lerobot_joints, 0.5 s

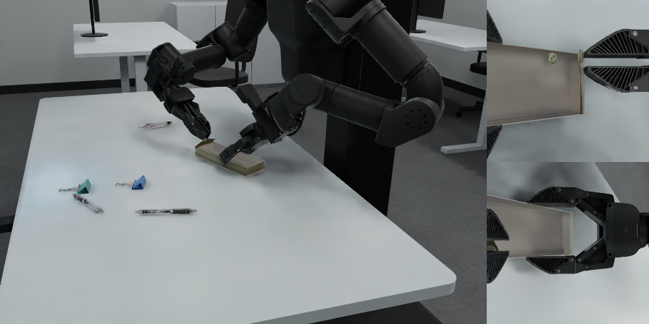R joints -12 -49 32 -112 -10 3 83, 258 -69 80, -41 70 -59, 86 50 0, 11. L joints 33 33 -36 -149 -17 54 -24, 192 -10 22, 36 -63 -69, -87 -50 0, 77. Camera 565 1285 540, -28 -89 -37, -95 30 1
{"right_j1.pos": -11.9, "right_j2.pos": -48.9, "right_j3.pos": 32.3, "right_j4.pos": -111.9, "right_j5.pos": -9.7, "right_j6.pos": 3.1, "right_j7.pos": 82.5, "right_grip.pos": 11, "left_j1.pos": 32.6, "left_j2.pos": 32.6, "left_j3.pos": -35.7, "left_j4.pos": -149.1, "left_j5.pos": -17.4, "left_j6.pos": 53.8, "left_j7.pos": -23.8, "left_grip.pos": 71}

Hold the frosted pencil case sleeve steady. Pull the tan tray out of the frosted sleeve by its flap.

{"right_j1.pos": -11.6, "right_j2.pos": -43.9, "right_j3.pos": 30.4, "right_j4.pos": -96.5, "right_j5.pos": -18.9, "right_j6.pos": -9.9, "right_j7.pos": 88.6, "right_grip.pos": 0, "left_j1.pos": 32.1, "left_j2.pos": 32.7, "left_j3.pos": -35.9, "left_j4.pos": -148.8, "left_j5.pos": -17.6, "left_j6.pos": 54.9, "left_j7.pos": -23.9, "left_grip.pos": 61}
